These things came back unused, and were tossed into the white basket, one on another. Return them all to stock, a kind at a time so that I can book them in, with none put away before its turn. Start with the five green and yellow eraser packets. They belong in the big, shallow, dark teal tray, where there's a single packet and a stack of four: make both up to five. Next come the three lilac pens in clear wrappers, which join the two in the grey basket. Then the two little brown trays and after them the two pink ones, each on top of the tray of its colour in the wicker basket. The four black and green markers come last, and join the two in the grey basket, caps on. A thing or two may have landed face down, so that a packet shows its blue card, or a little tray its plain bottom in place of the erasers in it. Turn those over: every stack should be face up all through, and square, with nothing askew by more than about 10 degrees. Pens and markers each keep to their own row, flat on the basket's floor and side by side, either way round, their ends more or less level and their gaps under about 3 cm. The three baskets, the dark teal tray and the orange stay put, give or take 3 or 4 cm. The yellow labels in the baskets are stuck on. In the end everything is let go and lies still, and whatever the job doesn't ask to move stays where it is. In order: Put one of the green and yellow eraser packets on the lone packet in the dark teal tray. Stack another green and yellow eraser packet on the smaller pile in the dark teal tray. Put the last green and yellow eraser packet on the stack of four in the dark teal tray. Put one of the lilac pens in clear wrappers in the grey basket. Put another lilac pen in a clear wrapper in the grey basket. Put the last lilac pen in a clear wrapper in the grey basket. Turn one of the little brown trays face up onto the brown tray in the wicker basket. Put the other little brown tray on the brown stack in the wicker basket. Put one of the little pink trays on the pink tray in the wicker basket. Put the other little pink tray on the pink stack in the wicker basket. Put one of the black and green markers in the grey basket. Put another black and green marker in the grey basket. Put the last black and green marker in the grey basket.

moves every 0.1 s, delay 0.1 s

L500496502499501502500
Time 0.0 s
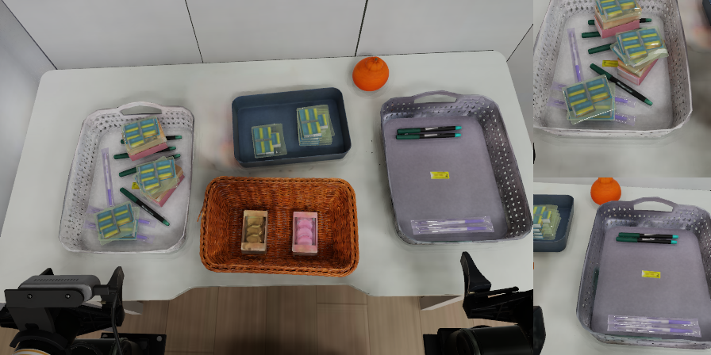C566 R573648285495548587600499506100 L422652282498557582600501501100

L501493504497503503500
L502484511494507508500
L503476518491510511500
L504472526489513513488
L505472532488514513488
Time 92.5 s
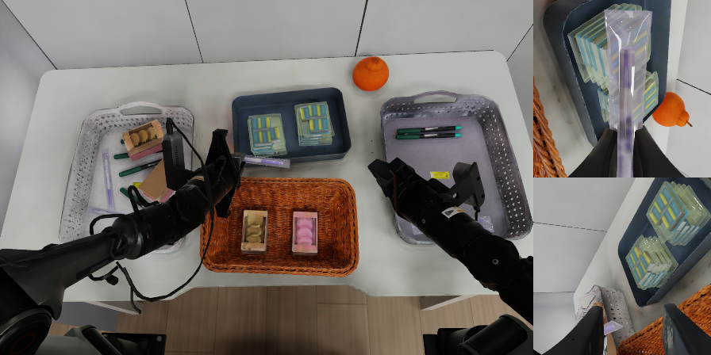C566 R536657324457546578540587471032 L476677340530564571504425566008

R481503521495509508500 L536490515508492498493
R486501516497507505500 L526493511506493499493
R486501517497509505500 L524493511506493500493
R486502517496510505500 L524493511506492500493
R485503517496510505500 L525493510506492499493
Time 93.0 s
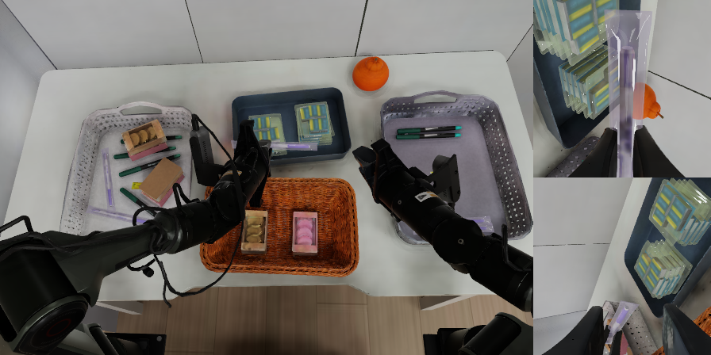C566 R530659331462548579528588461032 L490673345527556578495420559008

R487503515497509504500 L520495508505493500493
R488503513497508503500 L513498506504494501493
R489502512497508503500 L509500504503496501493
R490502510497508502500 L505501503503497502493
R491502509498506502500 L504501503502497502493
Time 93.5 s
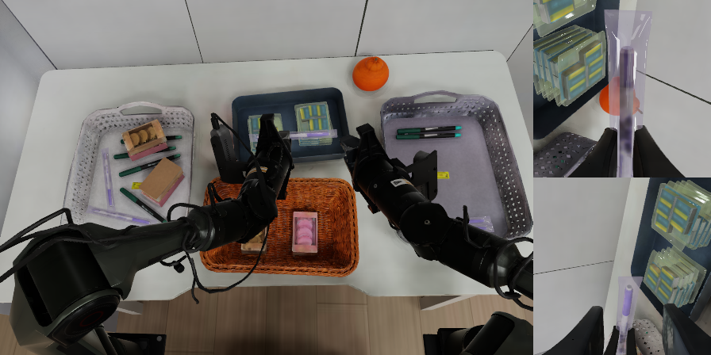C566 R525660336470550581517587453032 L498670347523551583488417555008

R492502507499505501500 L503501503502497502493
R493502506499504501500 L503501502502497502493
R493501506499504501500 L501502501501498502493
R493502506498505502500 L500503501501499503493
R494501505499504501500 L499503501501499503493
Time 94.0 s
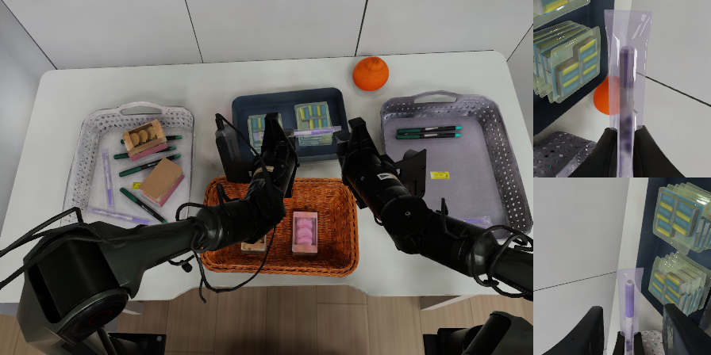C566 R523661339476551582511586450032 L499670348521550584486417553008

R496501503 L499503501501499503493
R497500501 L499503501501499503493
R497500500 L498503501501500503493
R497500500 L499503500
R497500500
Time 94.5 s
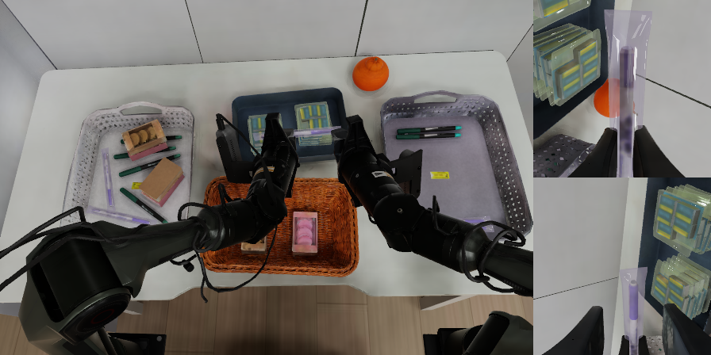C566 R522661340478551583509586449032 L499670348520550584487416553008

R498500500
hold
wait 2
R498501502
R497502504
R494505508
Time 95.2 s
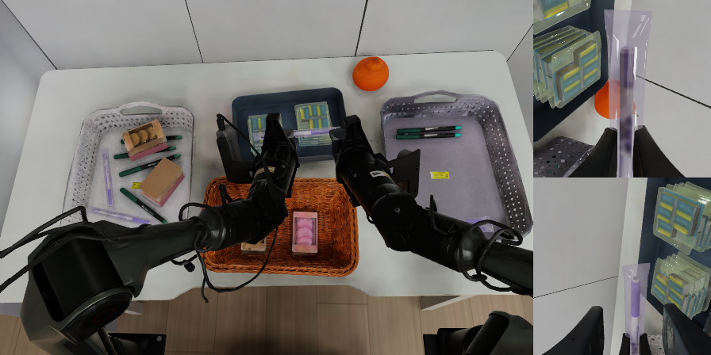C566 R521661340478552583509585449032 L499670348520550584488416553008

R492508511
R491509514
R491508514
R493506512
R495505511
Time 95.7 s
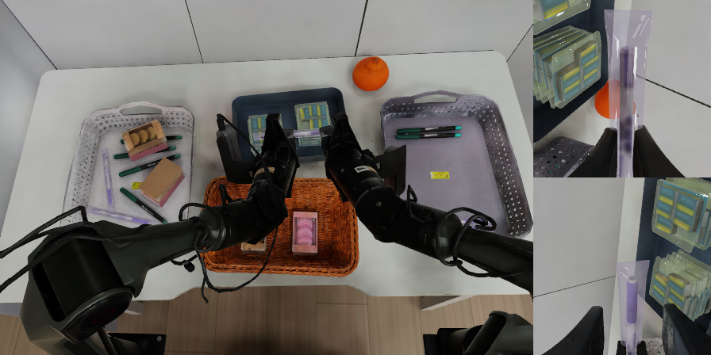C566 R517665344478552582510585449032 L499671348520550584488416553008

R496505509
R497505508
R497504508
R498503506
R498502506499499500500
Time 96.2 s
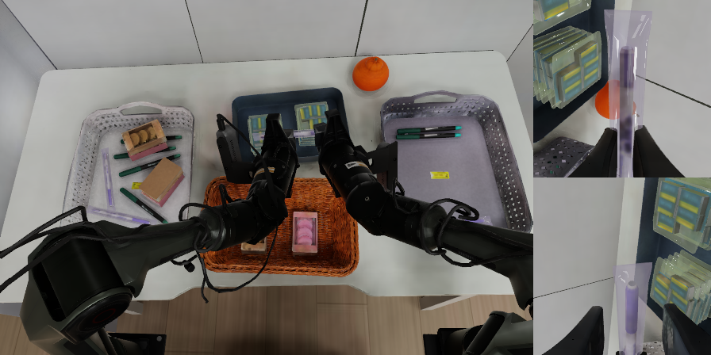C566 R515667347478552582510585449032 L499671348520550584488416553008

R498503506
R499502505
R500502503
hold
hold
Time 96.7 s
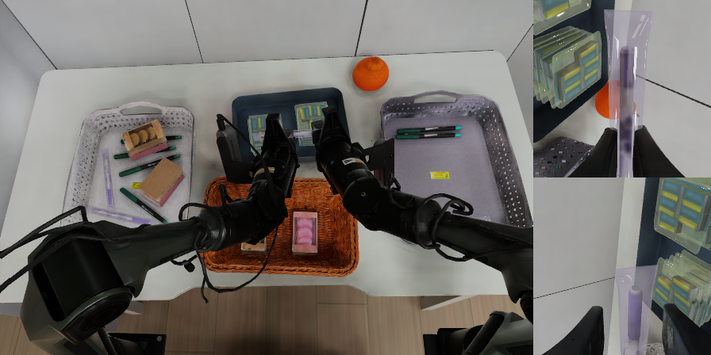C566 R514668349478552582510585448032 L499671348520550584488416553008

hold
hold
hold
hold
R500500500501499499468
R500500500501500499468
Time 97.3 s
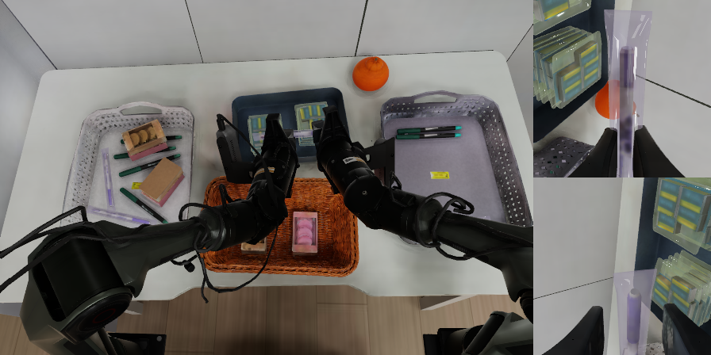C566 R514668349477553582510585448032 L499671348520550584488416553008

R500500500500500500483
R501499500500501500492
R501500500500501500492
R501500500500500500492
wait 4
L500500500500500501521
L500500500500500500521
L500500500500500500515
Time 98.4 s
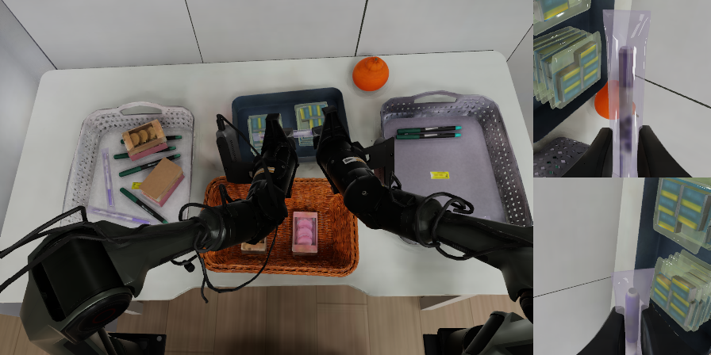C566 R514668349477553582510585448008 L499671348520550584488416553020

hold
hold
hold
hold
R504499499 L497498497
R509498499 L494497494
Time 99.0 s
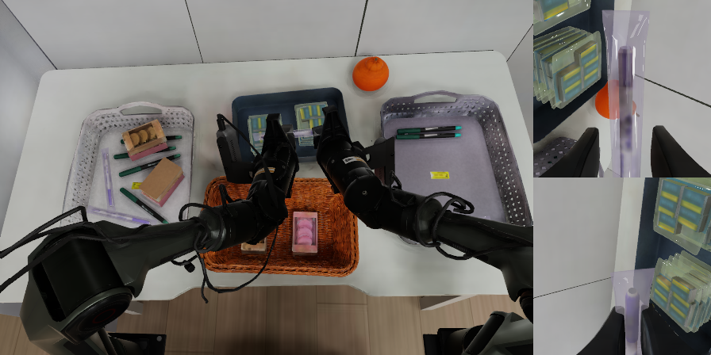C566 R514668349477553582510585448008 L499671348520550584488416553028

R521498498 L483496488499501501500
R530497497499499500492 L474493484499503501500
R535502494496499501492 L465497485497505502500
R536507491494498501492 L461503490496507503500
R532510490493498502492 L462506494495508504500
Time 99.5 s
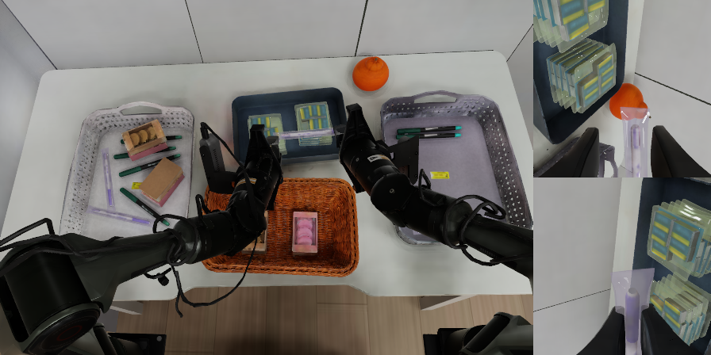C566 R526668349478555581511584446008 L491671342522554581493418556028

R532512487492498502492 L462508495495508504500
R533513486491498502492 L461509494494508504500
R535514485489499502492 L460511493494508504500
R523510488492499502492 L473507495496505503500
R524509488492500502492 L472507495495504503500
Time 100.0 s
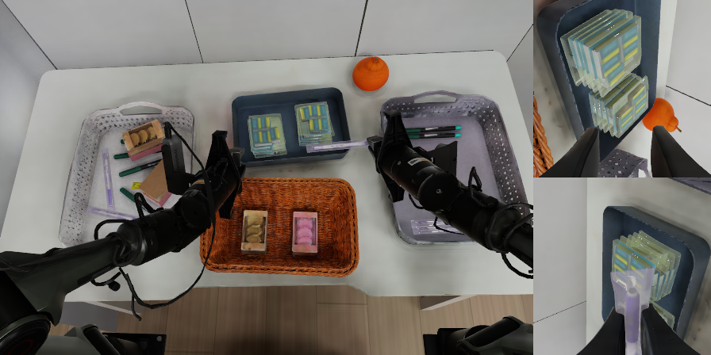C566 R541673345476564574510577437008 L474676339526563573502424564028

R529509487491502502492 L468507495494504503500
R536511485490502502492 L461510494492504504500
R524509488493501502492 L472507496495503504500
R523508488492502503492 L472508495494503504500
R527508487490504503492 L467509495493502503500
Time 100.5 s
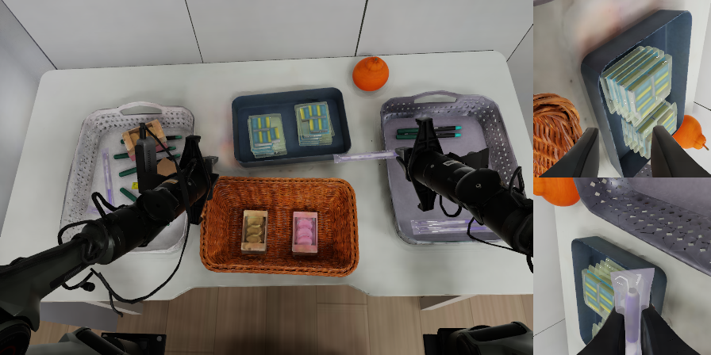C566 R554677340478571566508569428008 L462680337526571566509430571028

R535509485487504503492 L460511493491502503500
R524506489491503502492 L472507494493501503500
R523505490491503502492 L472507494492501504500
R526504491490504502492 L467508494490500504500
R533506489487505503492 L459510494488500504500
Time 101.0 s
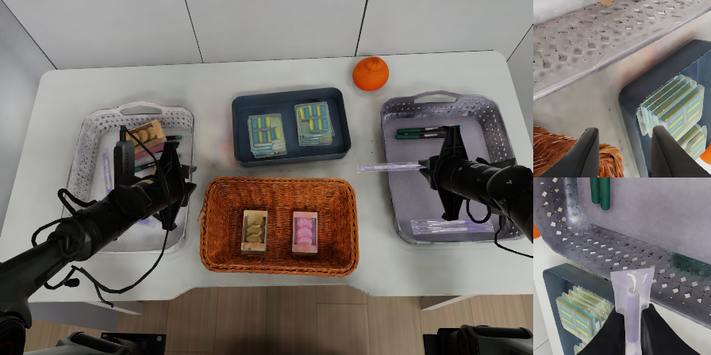C566 R566681335480580557502558419008 L449686334525579556513440579028

R523505492490503502492 L471505497493500503500
R521508491489503503492 L472506497492501502500
R523509491487503503492 L468509496490501503500
R528511490485504504492 L460512495487501504500
R526513489484503504492 L458513494485502504500
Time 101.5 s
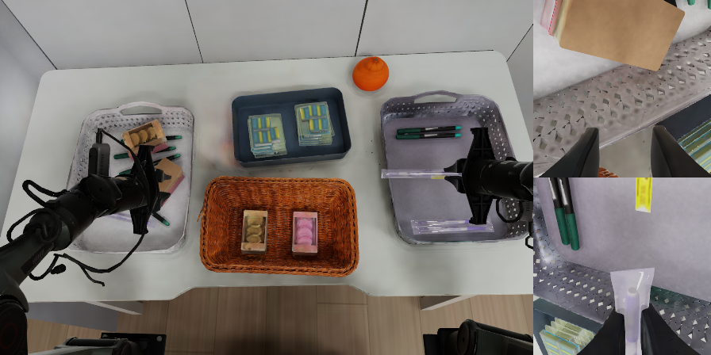C566 R577684332481587545496545411008 L435689331522587543514453587028

R523515489483502505492 L457514493484503504500
R519515491484501505492 L460513493485503503500
R516517491483500505492 L460513492484503503500
R515520492482499506492 L459513492483503503500
R512518493484499505492 L463511493485503502500
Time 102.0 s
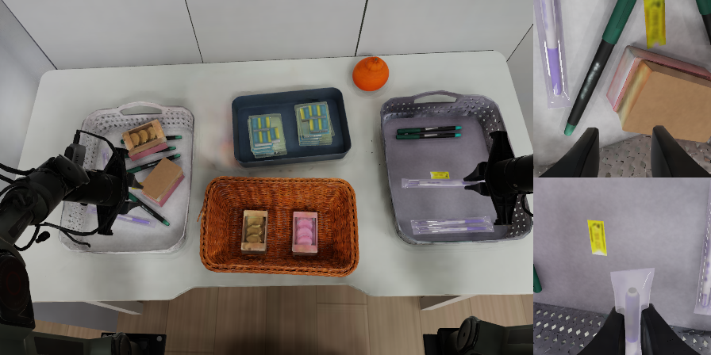C566 R587689329478594528493527404008 L421695329519595525517472594028

R512520493483498506492 L463511492484504502500
R512523492481497506492 L461511491483504502500
R509518494485498505492 L470508493486503502500
R509520493484497505492 L476506493489503502500
R509523493483497505492 L482505495492502501500
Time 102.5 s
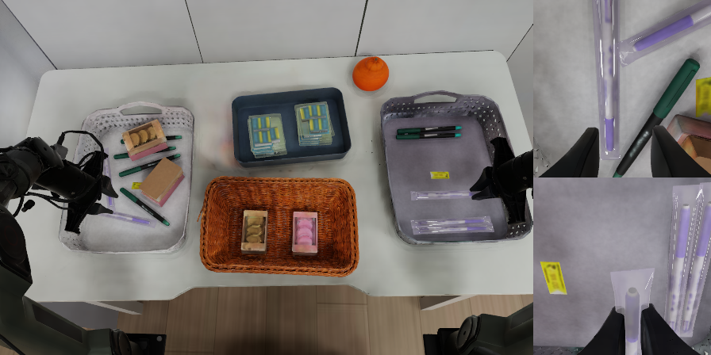C566 R593698326472596505496504400008 L405700326517599502523494597028

R507518494486498504492 L488503497495501500500
R504518494489499503492 L492501498
R503517495492500503492 L495500499
R502517496493500502492 L497499500
R501513497495500502492 L497499500
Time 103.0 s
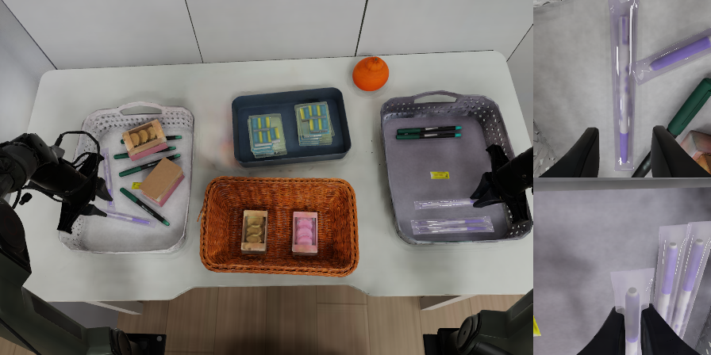C566 R596707324468594488500487401008 L402701325516599496524500597028

R500511498496500501492 L497499500
R499510499 L498499500
R499510499
R499510500
R499509501
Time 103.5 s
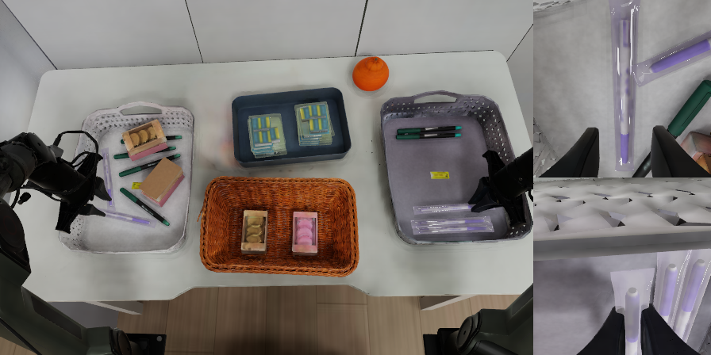C566 R596711323467593484501484401008 L401701325516599495524501597028

R499509500
R498509500
R498507500
R497505499
R497503499
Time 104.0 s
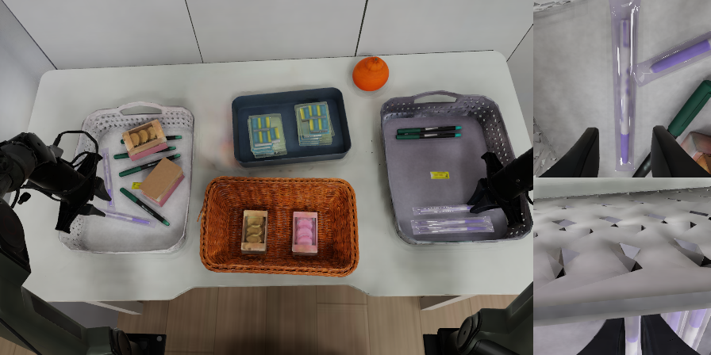C566 R597714324468593484501484401008 L401701325516599495524501597028

R497502499
R497502499
R497502499
R497502499
R497501499
R498500500
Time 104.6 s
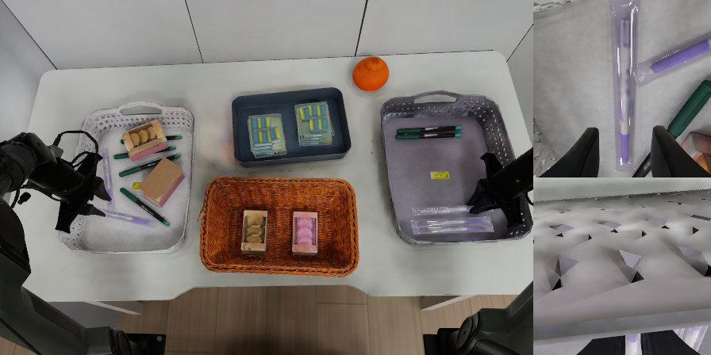C566 R597715324468593484501483401008 L401701325516599495524501597028

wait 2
R499500499500500501514 L501504500
R499500499500500501507 L501507500
R499497500 L503516500
R499494500 L504523500
R499486499 L504527499
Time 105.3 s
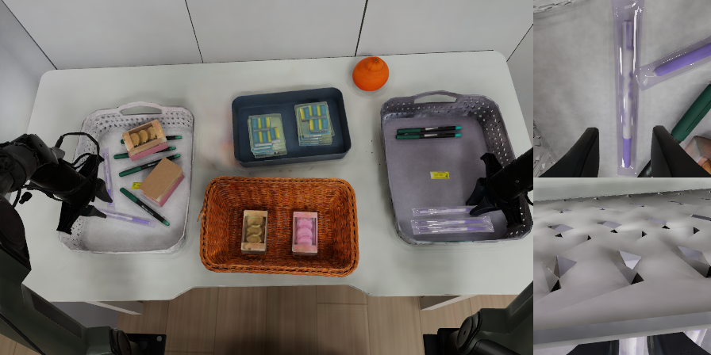C566 R597715323467593484501483401015 L401703325516598494524502597028

R500478500 L505528499
R503468503503501498500 L505524500
R506461505506502496500 L505521501
R510456507509502493500 L504515502
R511455506509502492500 L504511502
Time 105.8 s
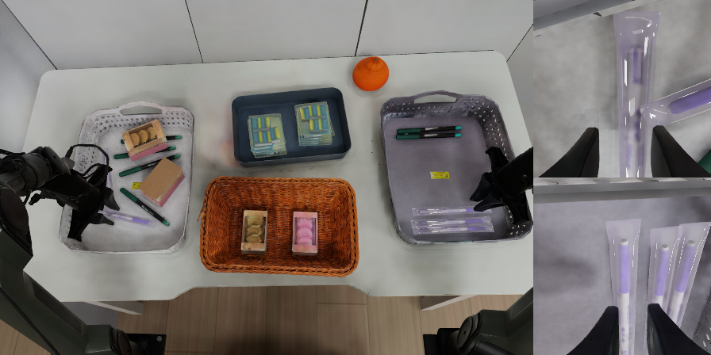C566 R596705324468594487500486401015 L401713324516599494524502597028

R510467503507502494500 L504506501
R509476501504502495500 L504504500
R509480501504502496500 L504503500
R507485500503501497500 L504502500
R507489501502501497500 L504502500
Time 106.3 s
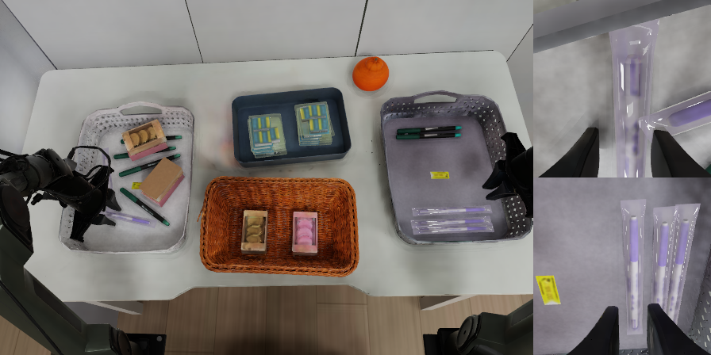C566 R598695325473596495498494400015 L401714324516599494525502597028

R506493500 L504502500
R506494500 L504502500
R505494501 L504502500
R505494501 L504502500
R505495501 L503502500500500499472
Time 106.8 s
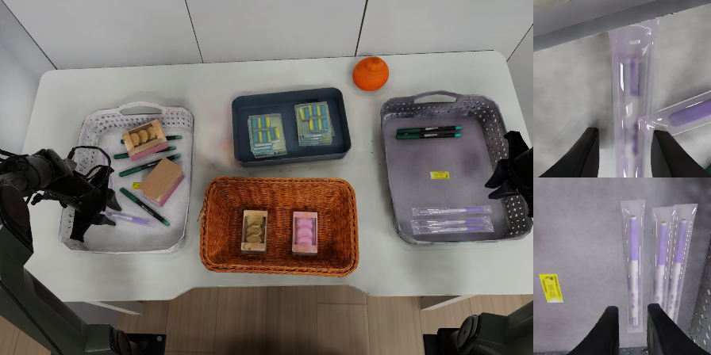C566 R598694325474596495497495400015 L401715324516599494524502597028

R504497501 L503502500500500499472
R502499500 L503502499499500500486
L502502499499500500493
L502501499499500500493
L501501499500500500493
L501497499
L501493499
L501488498
L501484499
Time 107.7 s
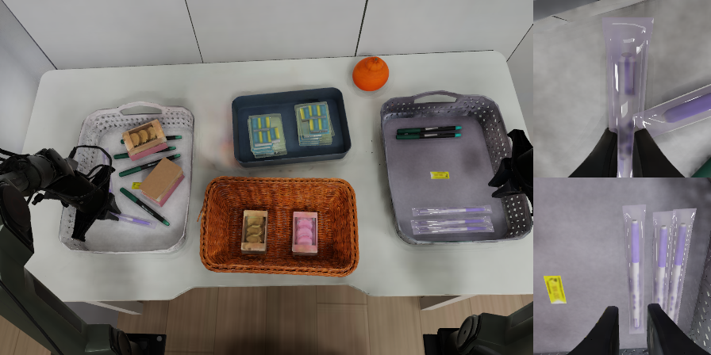C566 R599693326475597496497495400015 L402714325516599495525501597008

L499481500
L498481501
L497482502
L496482503
L496482504
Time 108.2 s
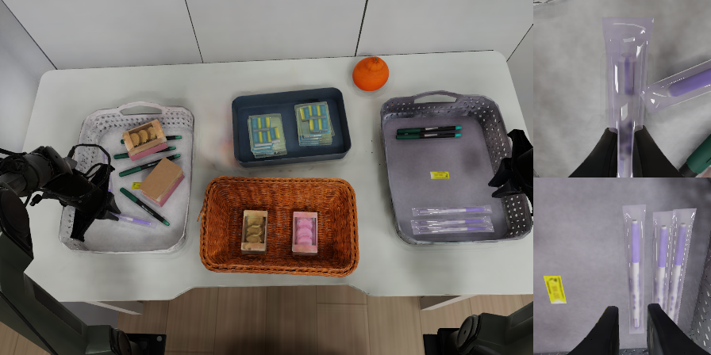C566 R599693326475597496497495400015 L403711324517598494524502597008

L495482504
L495485504
L495488504
L495489504
L495490504
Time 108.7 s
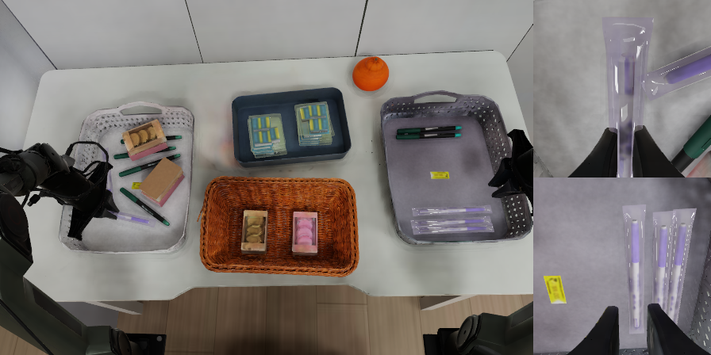C566 R599693326475597496497495400015 L403708324517598494524502597008

L496492503
L497496502
L498498500
hold
hold
